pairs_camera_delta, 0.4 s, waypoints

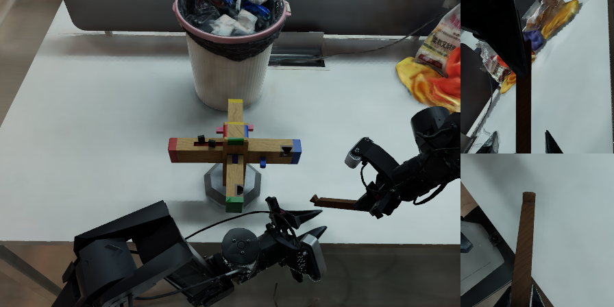R 251 97 677, -46 48 75, 65 -40 65, 13. L 168 130 679, 87 -39 29, 33 92 23, 31. Camera 716, 2 -58 -81

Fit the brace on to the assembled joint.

R: position x=-11 y=+7 z=-12 rotation rx=-3.8 ry=-4.0 rz=-2.6 grip=-13 | L: position x=+0 y=-1 z=+0 rotation rx=+0.2 ry=-0.1 rz=+0.0 grip=-1
